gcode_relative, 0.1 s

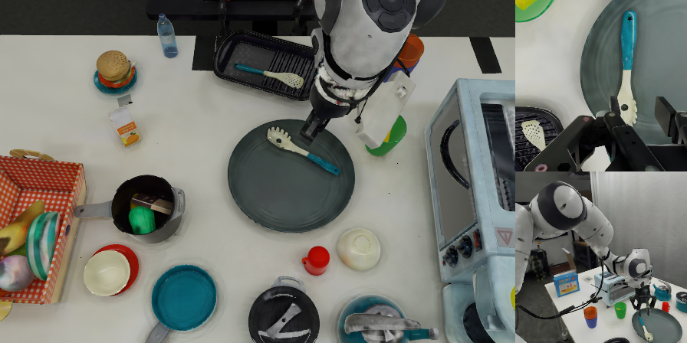R 584 79 109, -9 -15 -98, 85 -53 0, 40. Camera 1029 -25 826, -45 0 -89, 0 100 0

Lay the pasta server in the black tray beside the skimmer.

G91 G1 X-4.1 Y-2.6 Z-0.9 A-0.7 B0.8 C-0.1 S40.3
